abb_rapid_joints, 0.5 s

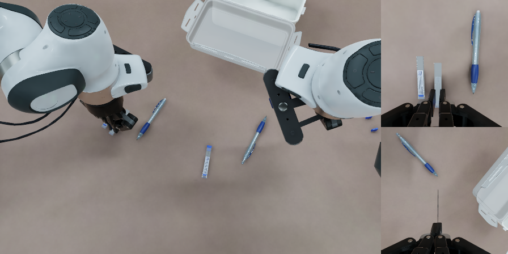R joints 35 -9 9 -151 -43 150 -28, 371 -246 159, 44 -12 -89, 86 34 38, 1. L joints -23 24 -21 -132 18 153 -29, 371 158 22, 0 0 -100, -50 -87 0, 10. Camera 0 -3 799, 43 -1 -90, 0 -100 1
T_ROB_R: MoveAbsJ [34.7,-9.0,9.4,-151.5,-43.1,149.8,-28.2], vmax, fine, tool0;
T_ROB_R: g_MoveTo 0.8;
T_ROB_L: MoveAbsJ [-23.3,23.8,-20.5,-131.8,18.4,153.1,-28.8], vmax, fine, tool0;
T_ROB_L: g_MoveTo 9.8;

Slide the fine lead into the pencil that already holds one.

T_ROB_R: g_MoveTo 0.3;
T_ROB_L: MoveAbsJ [-24.8,25.3,-19.2,-130.3,18.6,152.8,-29.5], vmax, fine, tool0;
T_ROB_L: g_MoveTo 8.2;
